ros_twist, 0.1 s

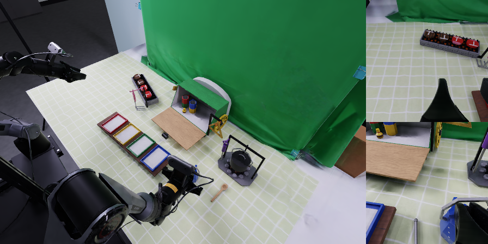R 368 -227 71, 86 23 -46, 26 -97 1, 9. L 275 353 221, 81 3 -58, 3 -100 0, 45. Camera 125 -444 698, 45 48 -75, 74 -68 0

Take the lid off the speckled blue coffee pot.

right_twist: {linear: {x: 0.003, y: -0.003, z: 0.001}, angular: {x: 0.00, y: 0.00, z: 0.00}}
right_gripper: {position: 0.000}
left_twist: {linear: {x: 0.000, y: 0.000, z: 0.000}, angular: {x: 0.00, y: 0.00, z: 0.00}}
left_gripper: {position: 0.044}
